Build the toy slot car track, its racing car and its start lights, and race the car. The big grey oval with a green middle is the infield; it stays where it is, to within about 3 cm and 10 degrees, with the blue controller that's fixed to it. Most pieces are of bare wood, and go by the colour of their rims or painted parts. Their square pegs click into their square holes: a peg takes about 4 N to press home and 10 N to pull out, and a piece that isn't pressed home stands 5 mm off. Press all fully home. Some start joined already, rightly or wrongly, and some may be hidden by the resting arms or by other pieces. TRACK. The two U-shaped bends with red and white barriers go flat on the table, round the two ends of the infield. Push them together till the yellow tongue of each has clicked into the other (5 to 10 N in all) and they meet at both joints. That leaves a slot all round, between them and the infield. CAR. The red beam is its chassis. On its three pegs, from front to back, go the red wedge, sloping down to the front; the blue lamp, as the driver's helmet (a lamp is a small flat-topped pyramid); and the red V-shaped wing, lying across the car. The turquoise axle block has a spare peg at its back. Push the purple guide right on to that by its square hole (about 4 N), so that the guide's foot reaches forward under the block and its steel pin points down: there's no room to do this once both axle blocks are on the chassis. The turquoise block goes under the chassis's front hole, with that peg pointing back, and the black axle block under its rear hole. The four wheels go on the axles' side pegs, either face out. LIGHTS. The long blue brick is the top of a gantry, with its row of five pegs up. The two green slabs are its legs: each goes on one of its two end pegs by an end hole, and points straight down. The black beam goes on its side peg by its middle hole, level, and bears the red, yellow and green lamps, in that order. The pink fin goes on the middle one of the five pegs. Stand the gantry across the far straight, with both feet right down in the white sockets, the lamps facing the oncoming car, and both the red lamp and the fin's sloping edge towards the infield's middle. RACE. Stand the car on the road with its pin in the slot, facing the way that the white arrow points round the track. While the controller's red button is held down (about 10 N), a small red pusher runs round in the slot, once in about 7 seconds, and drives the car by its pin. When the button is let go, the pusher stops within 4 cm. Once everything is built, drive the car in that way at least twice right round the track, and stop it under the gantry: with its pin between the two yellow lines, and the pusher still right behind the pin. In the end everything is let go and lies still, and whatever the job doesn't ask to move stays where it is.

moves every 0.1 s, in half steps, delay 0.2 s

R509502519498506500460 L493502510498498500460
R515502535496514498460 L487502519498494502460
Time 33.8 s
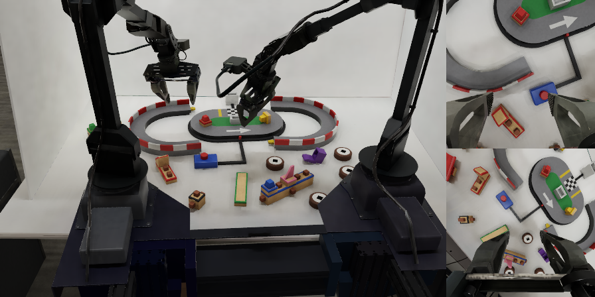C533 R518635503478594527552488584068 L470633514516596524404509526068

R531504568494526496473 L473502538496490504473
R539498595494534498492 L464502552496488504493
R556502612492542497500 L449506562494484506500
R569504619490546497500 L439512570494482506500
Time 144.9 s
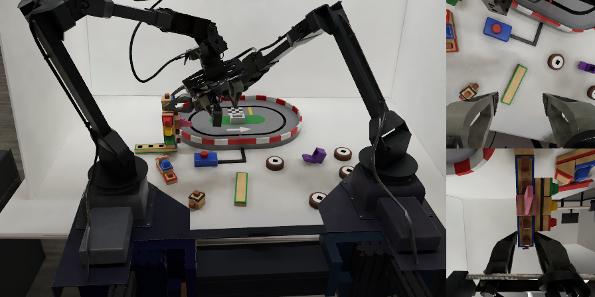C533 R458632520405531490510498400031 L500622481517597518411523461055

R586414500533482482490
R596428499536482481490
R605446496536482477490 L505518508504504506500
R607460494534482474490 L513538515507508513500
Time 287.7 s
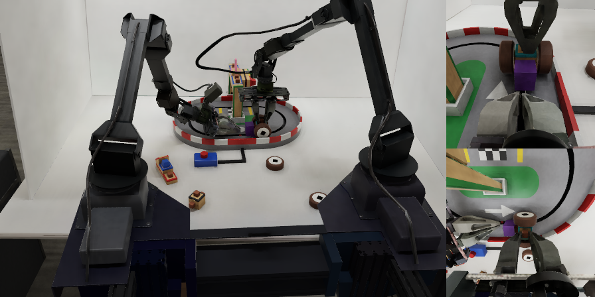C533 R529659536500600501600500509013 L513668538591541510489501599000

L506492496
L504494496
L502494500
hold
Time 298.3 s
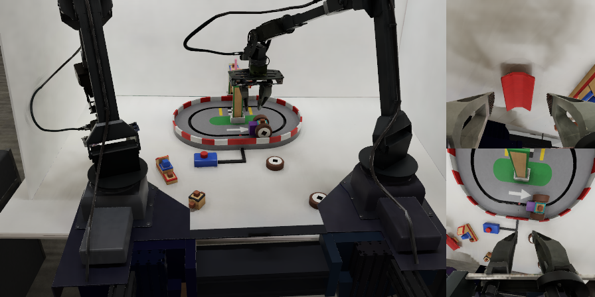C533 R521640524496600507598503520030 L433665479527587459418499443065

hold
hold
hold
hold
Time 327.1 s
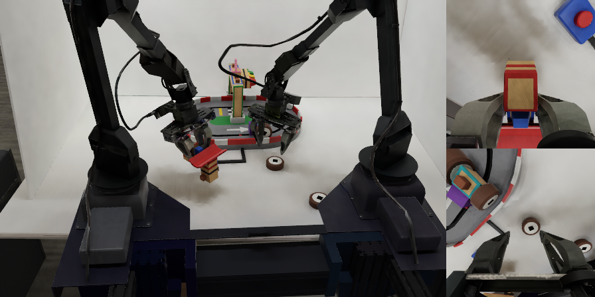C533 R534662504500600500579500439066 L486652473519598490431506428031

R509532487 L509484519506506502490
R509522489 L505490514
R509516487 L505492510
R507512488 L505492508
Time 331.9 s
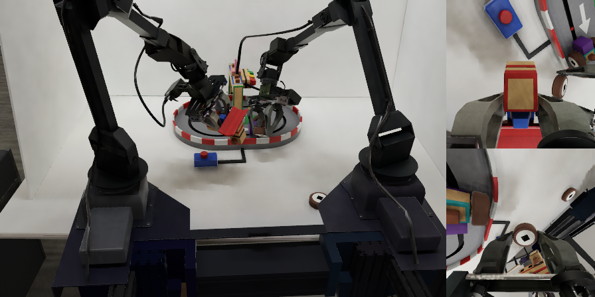C533 R524647511481572433554450432051 L503637494540590519460535415031

R482400527459496543490 L508486531
R489420509469494538490 L504494524
R487454491484496523490 L499498514
R484478479495496512490 L497500510
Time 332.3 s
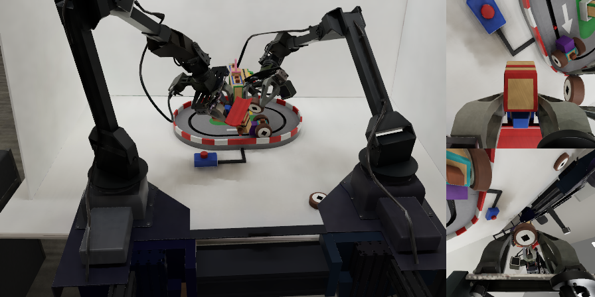C533 R521632516468544416565447446051 L505633498542588522464538415031

R485490483 L495502508
R487488485 L496504506
R489484491 L494502506
R490482493 L494502506
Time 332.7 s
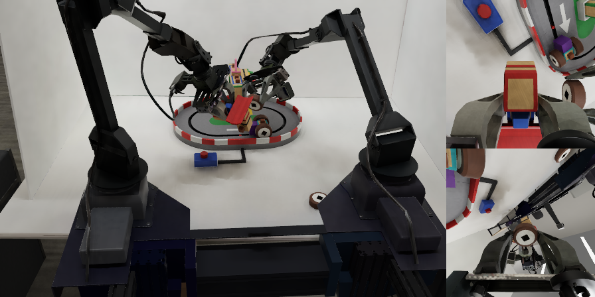C533 R520630515466538414569448450051 L506633499542588522464538415031

R490484493 L496502504
R490482493 L498502504
R492484495
R494486498
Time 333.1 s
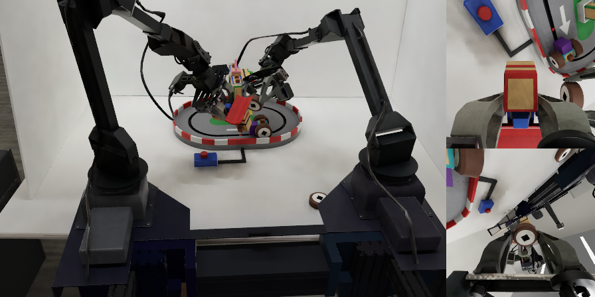C533 R519630514466537414570448450051 L505633499542588522465538415031

R498490500
R500494500
hold
hold
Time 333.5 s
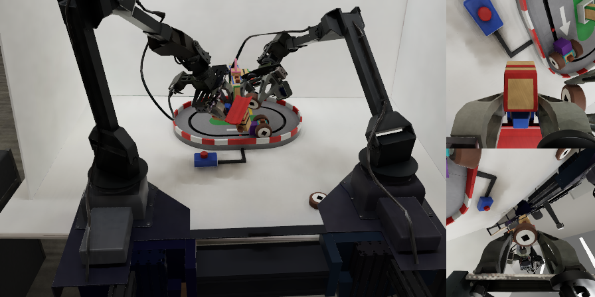C533 R519629514466538414571450450051 L505633499542588522465538414031

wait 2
R495506484498502498490
R488512471498502496490
R483514461496502496490
R481514457496502496490
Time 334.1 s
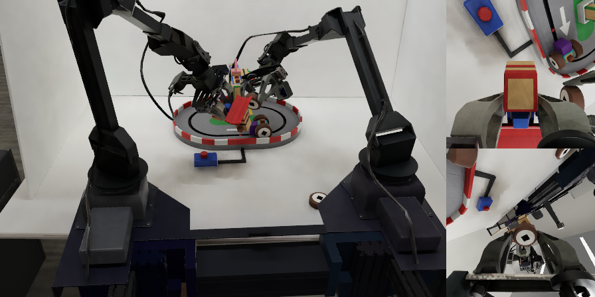C533 R518629513466538414570449450051 L505633499542588522465538414031

R484512467
R490508477
R495506488
R498502496
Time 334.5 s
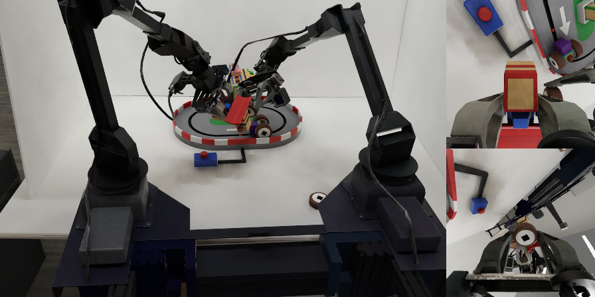C533 R515631506466537414568446450051 L505633499542588522465538415031

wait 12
R498504498
R498502496
R498504494
R497504492
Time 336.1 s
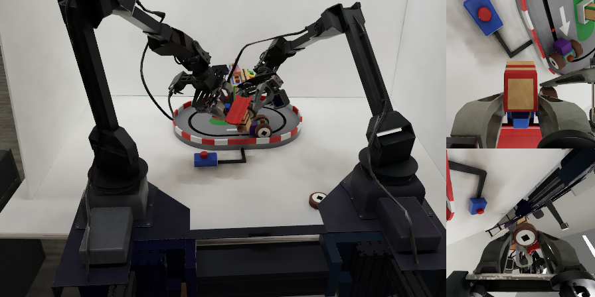C533 R515632505465537414568446450051 L505633499542588522465538415031

R497504492
R497502492
R496500494
hold
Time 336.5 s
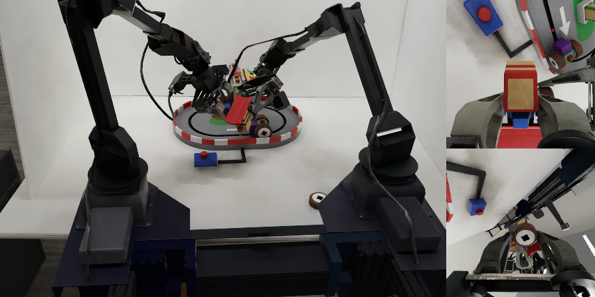C533 R515632504465537414568446450051 L505633499542588522465538415031

R498500496
R496500496
R498500496
hold
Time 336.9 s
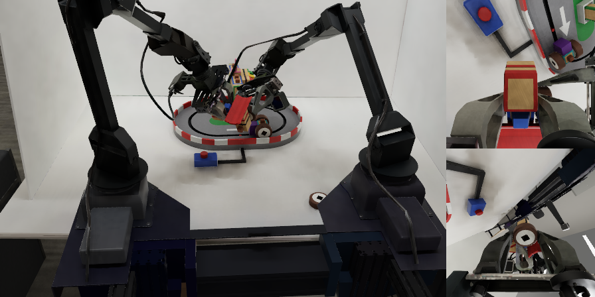C533 R514633503465537414568446450051 L505633499542588522465538415031

hold
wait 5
R496502494
R495506488
R493508483
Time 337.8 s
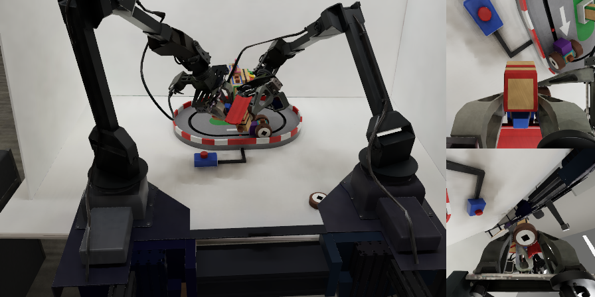C533 R514633503465537414568446450051 L505633499542588522465538414031

R493510479496500500490
R492508477
R488510473 L502496504
R488512471 L500498504
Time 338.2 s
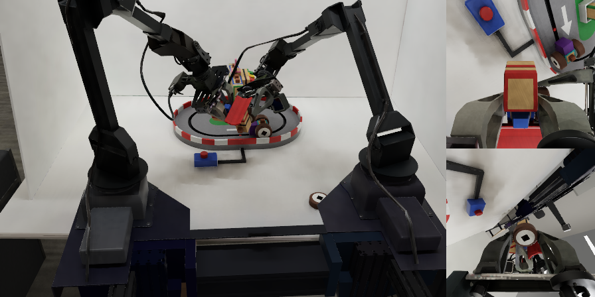C533 R514633502464537414567447449051 L505634499542588521464537414031

R488510471496496502490 L500496504
R486510467494496502490 L500496506
R487512465494496500490 L499496510
R484510467494494500490 L499494512
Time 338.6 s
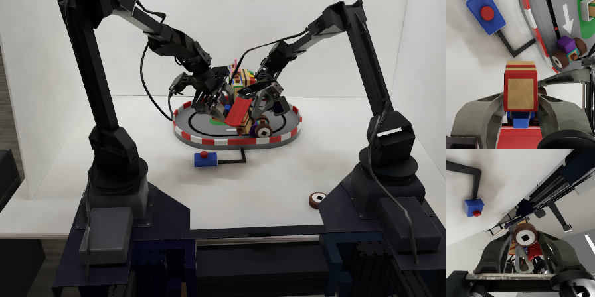C533 R514634500463536415567447448051 L505634498541589520462537415031

R484508473496494500490 L501492514502496496490
R486506473494494500490 L499492516502494496490
R486506475494494500490 L499492516502494496490
R486508475494494500490 L499492518504494498490
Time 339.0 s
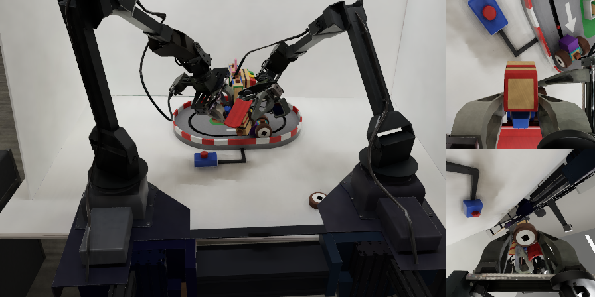C533 R514635499462536415567447448051 L505635497541589519461536415031

R486508475496494498490 L499492516504494498490
R486506477496494500490 L501492516502494496490
R486506475496494500490 L501492516502494496490
R486506475494492498490 L501490516502494496490
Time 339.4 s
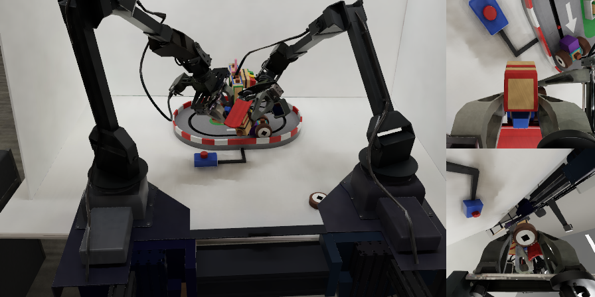C533 R514635499461536415567447447051 L505635497541589519461536415031

R486506475496492498490 L501490516502494496490
R486506477496492500490 L501490516502494496490
R493504489498498500490 L499496508502496498490
R500500502500502500490 L500500500500500500490
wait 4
R498500498498500500517
R498500500498500500517
R498502498498500500515
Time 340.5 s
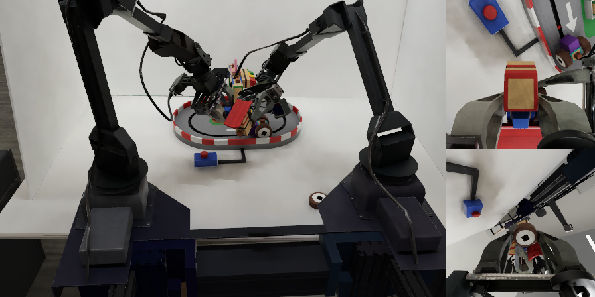C533 R514635499461536415567447447052 L505635497541589519461536415031

R504504502
R504504502
R504504502
R504504504
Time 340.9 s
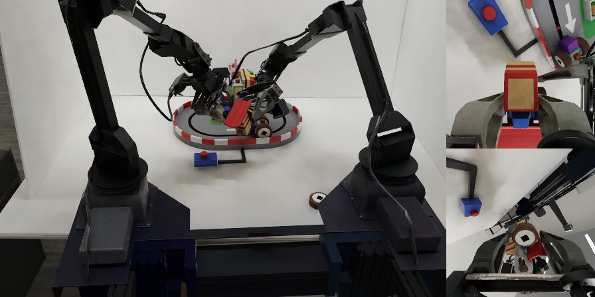C533 R513634498461535415567448448066 L505635497541589519461536415031

R513498519
R519490536
R526482554
R528480562
R544508535516494499500
R558540506530488500500
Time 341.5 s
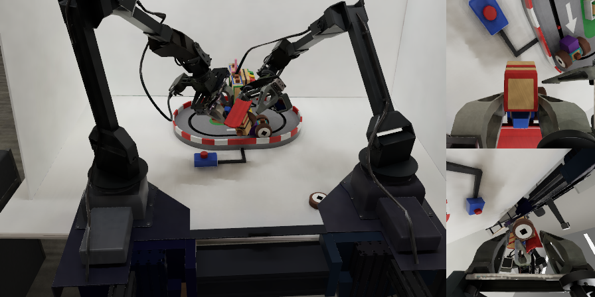C533 R516632504462535415567447448066 L505635497541589519461536415031

R573564465546474503500 L488496497501508508490
R585572438554464506500 L474494496505514516490
R592572419556450508500 L468492496505514520490
R597570411553440510500 L470492498505512518490
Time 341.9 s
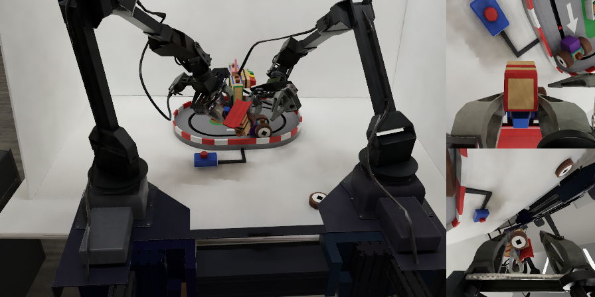C533 R527639503469550419573459446066 L504635497539590518458535416031

R593560405547428511500 L480494501503508512490
R589554404543420515500 L492496501504504506490
R581544408535412517500 L498496502
R572538415529410516500
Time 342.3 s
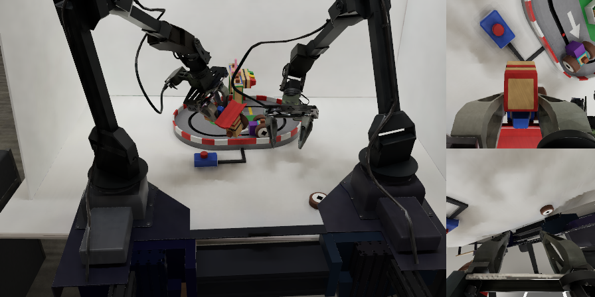C533 R546652486495574433595482473066 L499634496531593517450532419031

R558532424521408518500
R547530429515406517500
R533528436509412515500
R520526443505420512500
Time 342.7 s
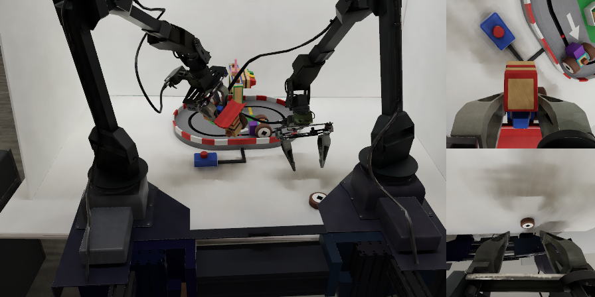C533 R556657473516583447598493519066 L499634496531593518450532420031

R513530453501434510500
R511536459500446506500
R512538469500468502500
R516538475498484500500
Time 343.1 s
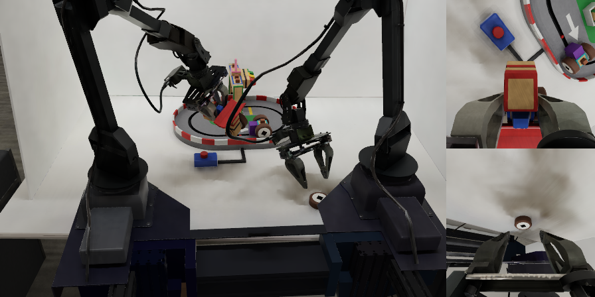C533 R558662464531587462578500563066 L499634496531593518450532420031

R515526483496494498500
R513516489496496498500
R511510491496496498500
R509508493496496498500
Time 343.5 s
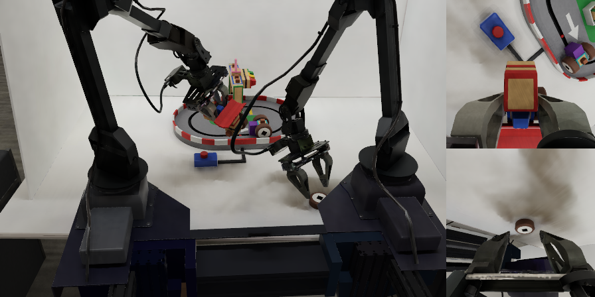C533 R559665462532588465574500567066 L499634496531593518450532420031

R511508493496496496500
R509508493496496498500
R506506494
R504502496
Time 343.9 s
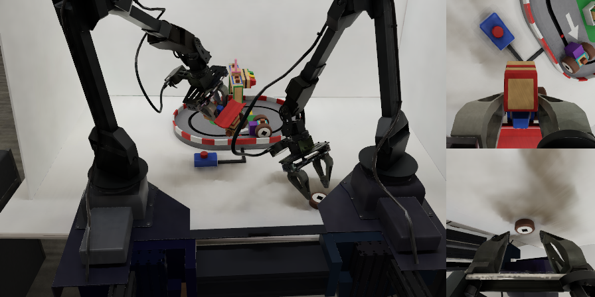C533 R560666462533587464574500567066 L499634496531593518450532420031

R502502496
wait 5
R504514496
R507530492502500500500
R509534489
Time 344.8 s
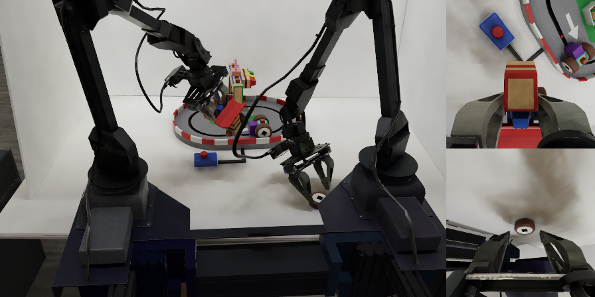C533 R561667461533587464573500568066 L499634496531593518450532420031

R509530489
R507518492
R504508496
hold
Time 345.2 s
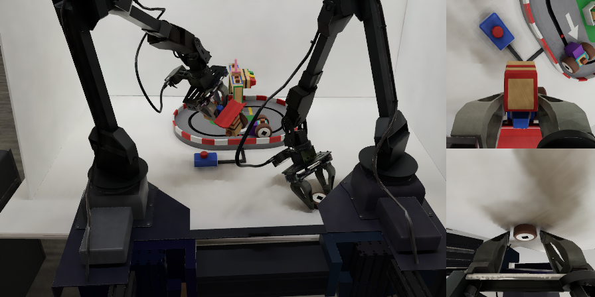C533 R562672459533587465573500569066 L499634496531593518450532420031

hold
hold
hold
R500500500500500500460
R500500500500500500460
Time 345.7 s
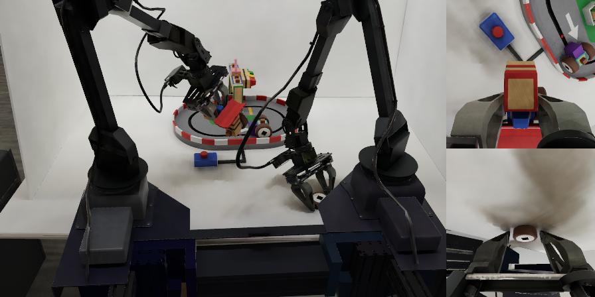C533 R562673459534587465573500569066 L499634496531593518450532420031

R500500500500500500460
R500500500500500500460
R500500500500500500460
R500500500500500500460
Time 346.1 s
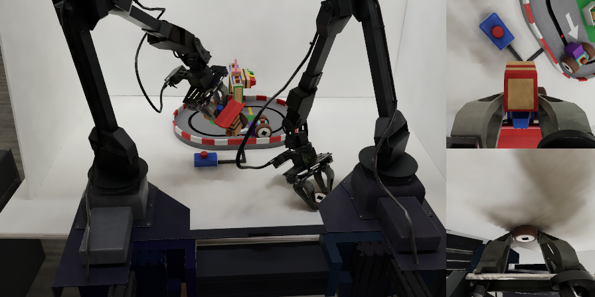C533 R562673459534587465573500569051 L499634496531593518450532420031

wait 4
R500482500 L498510494490492497490
R500462500 L495518490480484495490
R481440511510512503490 L493532479461468491490
R462426523520526507490 L492544471447458488490
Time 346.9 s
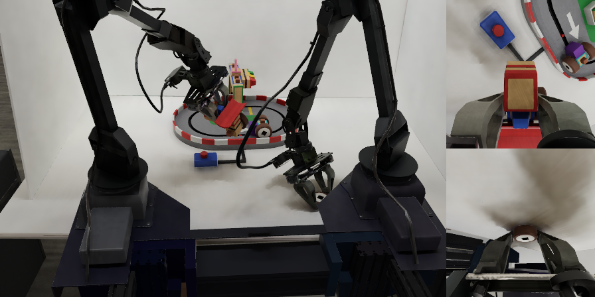C533 R563670459534587464573500569051 L499634495532593515453530417031

R429412541531550516490 L496542468435448483490
R406404551538570523490 L502536466431444479490
R391394562540580529490 L512524469428442477490
R389388564538584535490 L518514473428442475490
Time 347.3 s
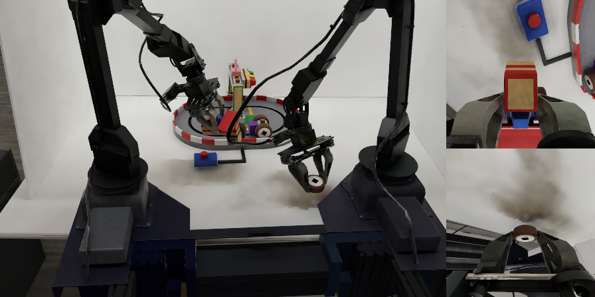C533 R556659462523592469586495551051 L499640491538592495476505403031

R393378560531584540490 L523500484428444473490
R400368555527584544490 L527490490426444471490
R410358550518580549490 L528476502428446467490
R415350544514578553490 L527466510428446465490
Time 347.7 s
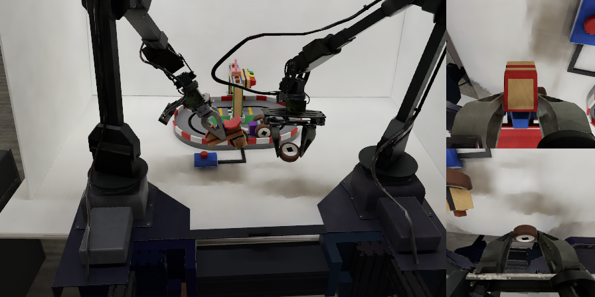C533 R537638472490599487599509492051 L503642487559576473511459409031

R431354539508572555490 L525456518436452465490
R442360532504566554490 L520452522442456468490
R454392531501552546490 L517446517454466473490
R461416533501540540490 L513444509464474477490
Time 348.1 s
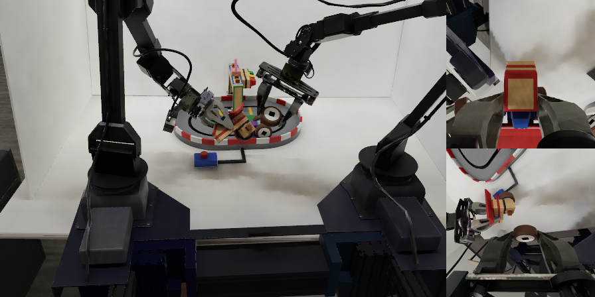C533 R525616476459591503578537450051 L507635490580550469522426437031

R471458534502524524490 L510450497479484484490
R481488535503512512490 L507460486489492491490
R490498527504506506490 L503472486494496496490
R494498522 L503484488494498498490
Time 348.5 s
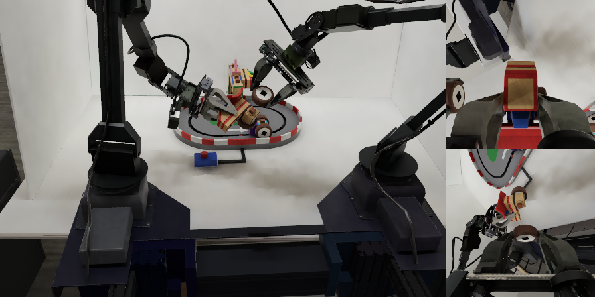C533 R521608479447584510563547438051 L509629492587539471521416449031

R495494516 L503492490494498498490
R495494512 L501492492494498498490
R497494512 L501492490
R497494512 L501494490
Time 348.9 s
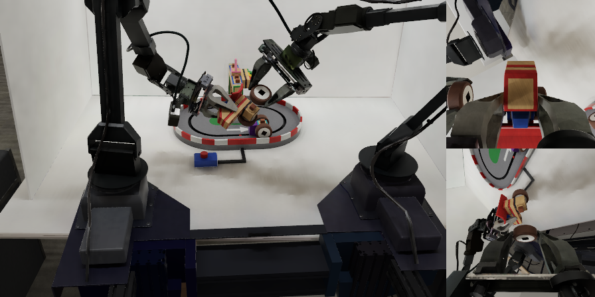C533 R520609480446583511561548437051 L509627492588539472521416450031

R497496510 L500494494
R495494508 L500498498
R496492506
R498494504
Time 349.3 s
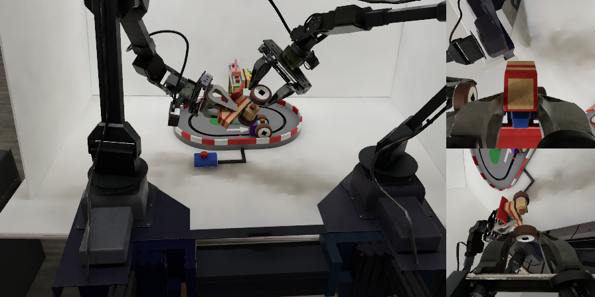C533 R520609481446583511561548437051 L509626491588538472521415452031

R498494504
R498496502
R498496502
hold
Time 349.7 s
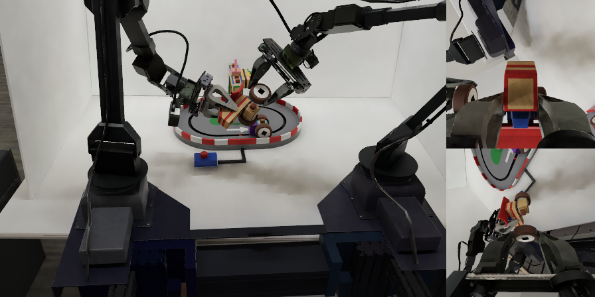C533 R520608482445583512561549437051 L509626490588537472520415452031

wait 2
R497516510
R494532522
R494542528502500502490
R496550528
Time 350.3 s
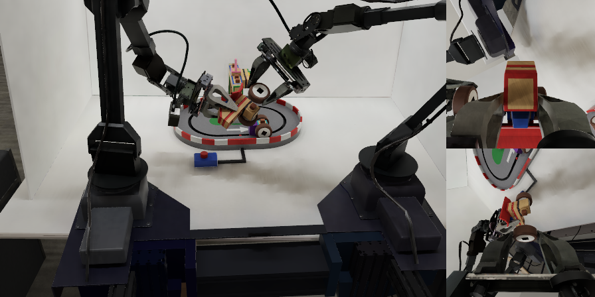C533 R519609483445582512561550438051 L509626490588537472520415452031

R501544516
R501536508
R502524500
R504516496
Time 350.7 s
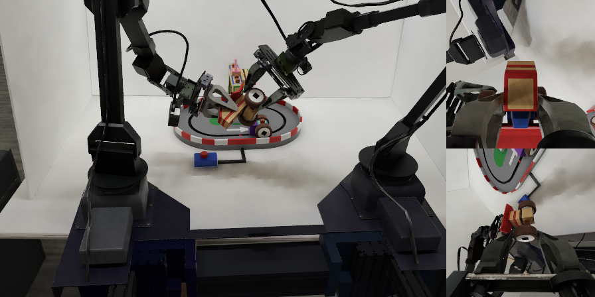C533 R517615488443581514560552439051 L509626490588537472520415452031

R507512492
R507510492
R509510493
R506506494
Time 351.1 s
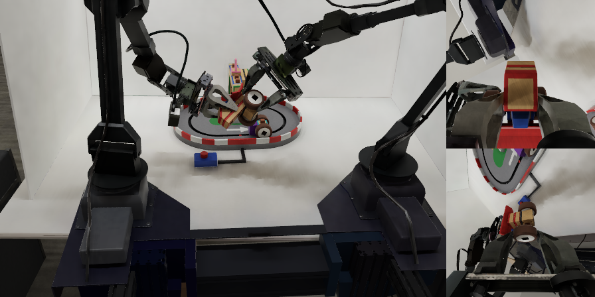C533 R517616489444581513560551438051 L509626490588537472520415452031

R504502498
R502502496
hold
hold
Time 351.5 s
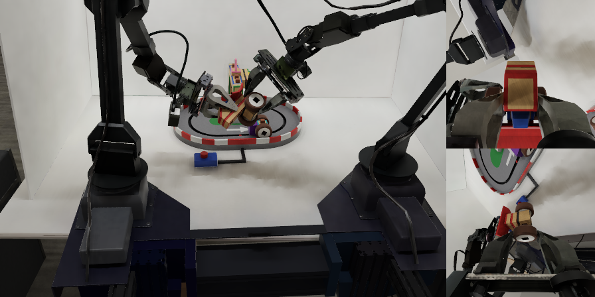C533 R518617488444582513560550438051 L509626490588537472520415452031

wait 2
R500502502
hold
R500506504
R498506506
R500508506
R500510504
R500508504
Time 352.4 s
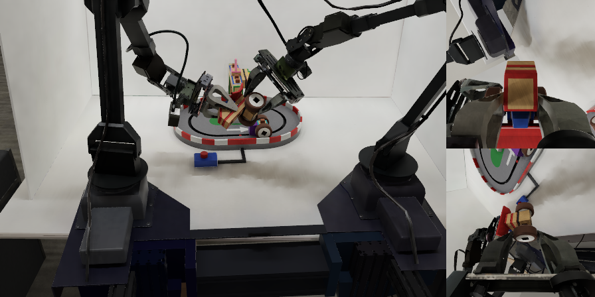C533 R518618488444582513560551438051 L509626490588537472521415452031

R500508502
R500508502
R500508504
R500506502
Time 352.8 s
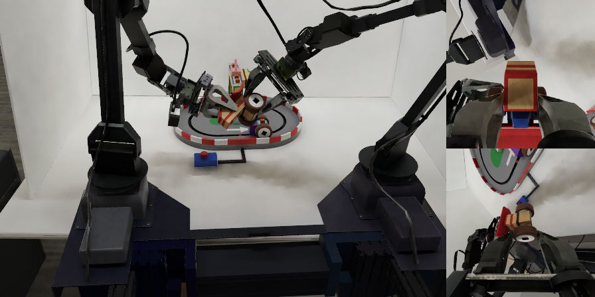C533 R518618488444582513560551438051 L509626490588537472521415452031

R500504502
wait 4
R500506504
R498510506
R497514510
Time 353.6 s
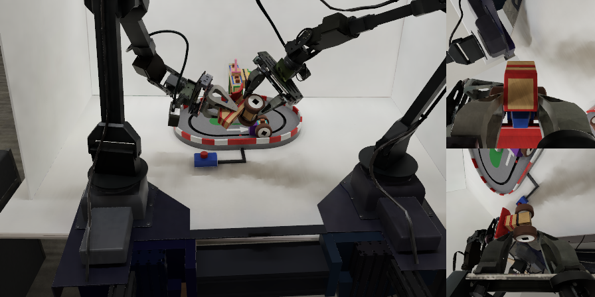C533 R517619489444582513560551438051 L509626490588537472521415452031

R497514514500500502490
R499516514 L502496498
R501516516498498502490 L502496496
R501516518 L502496496
